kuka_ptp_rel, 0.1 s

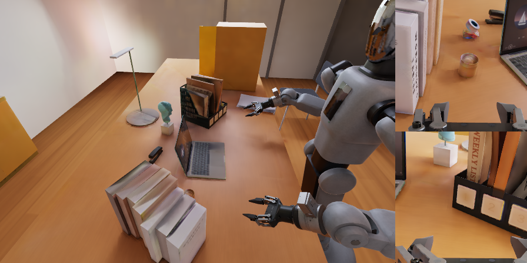R joints -102 78 74 119 11 -25 -41, 365 -452 132, 90 4 -43, 8 -99 6, 87. L joints 111 -39 -69 -120 -54 40 26, 427 333 196, 70 -44 -56, -43 -89 15, 56. Camera 562 759 842, 9 -80 -60, -99 -11 0

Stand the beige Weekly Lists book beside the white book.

R: PTP_REL {A1 0.46, A2 0.78, A3 -3.56, A4 -0.19, A5 0.69, A6 2.30, A7 6.44}
R: GRIP(77.3)
L: PTP_REL {A1 -5.94, A2 3.80, A3 6.38, A4 1.26, A5 -5.41, A6 0.09, A7 -4.64}
L: GRIP(31.5)
